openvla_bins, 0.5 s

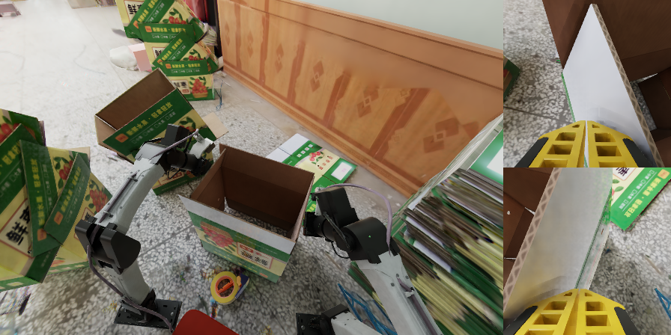R 185 169 632, -12 13 98, 99 13 10, 0. L -167 -4 773, 48 15 87, 76 42 -49, 0. Camera 1053, 2 -66 -75

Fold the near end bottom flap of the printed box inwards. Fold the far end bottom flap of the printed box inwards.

88 110 155 126 117 100 0 163 148 132 129 130 143 0
